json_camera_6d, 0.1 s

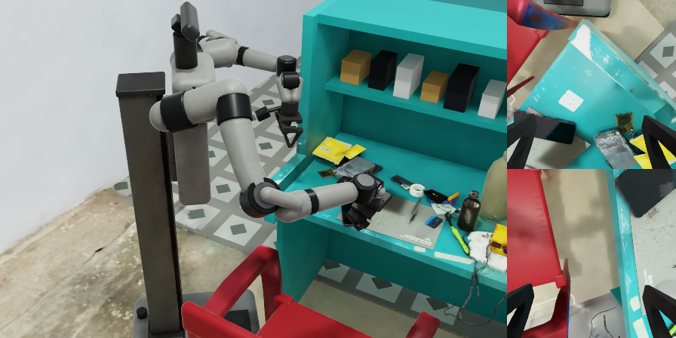R 330 141 1748, 1 61 79, 65 -61 46, 89. L 111 -103 1966, -4 85 53, -16 -53 84, 89. Base. Camera 1248, 0 -83 -56
{"right": {"position": [0.330, 0.141, 1.748], "rotation": [-0.762, -0.511, 0.398, 0.648, -0.607, 0.460], "gripper": 0.089}, "left": {"position": [0.111, -0.103, 1.966], "rotation": [-0.986, 0.054, -0.158, -0.162, -0.525, 0.835], "gripper": 0.089}, "base": [0.000, 0.000, 0.000]}

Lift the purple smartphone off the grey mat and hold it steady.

{"right": {"position": [0.320, 0.143, 1.776], "rotation": [-0.791, -0.473, 0.389, 0.612, -0.580, 0.538], "gripper": 0.089}, "left": {"position": [0.111, -0.103, 1.966], "rotation": [-0.986, 0.054, -0.158, -0.162, -0.525, 0.835], "gripper": 0.089}, "base": [0.000, 0.000, 0.000]}
